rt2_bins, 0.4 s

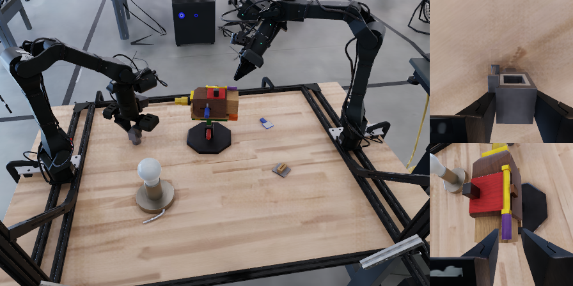R 154 -101 227, -24 60 -77, 91 -15 -40, 22. L 145 253 43, 1 0 -100, -54 -84 0, 31. Camera -659 95 726, 72 -11 -69, -15 -99 0

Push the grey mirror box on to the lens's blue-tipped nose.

0 128 128 128 128 128 128 185 127 127 149 125 115 117 255
